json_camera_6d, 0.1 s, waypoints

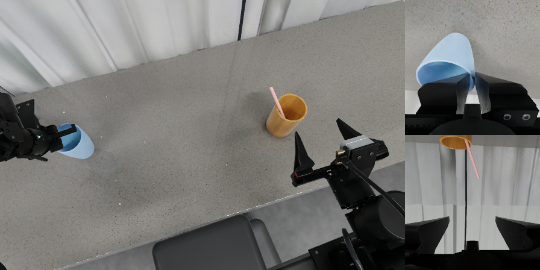R 222 -7 502, -28 -86 42, -96 29 -5, 84. L -374 21 670, -7 4 100, -94 34 -8, 7. Camera 763, -1 -34 -94
{"right": {"position": [0.222, -0.007, 0.502], "rotation": [0.076, 0.420, 0.904, -0.957, 0.285, -0.052], "gripper": 0.084}, "left": {"position": [-0.374, 0.021, 0.670], "rotation": [0.341, 0.940, -0.012, -0.937, 0.339, -0.083], "gripper": 0.007}}

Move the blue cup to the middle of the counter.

{"right": {"position": [0.222, -0.007, 0.502], "rotation": [0.076, 0.420, 0.904, -0.957, 0.285, -0.052], "gripper": 0.084}, "left": {"position": [-0.350, 0.014, 0.670], "rotation": [0.338, 0.941, -0.006, -0.938, 0.337, -0.078], "gripper": 0.000}}
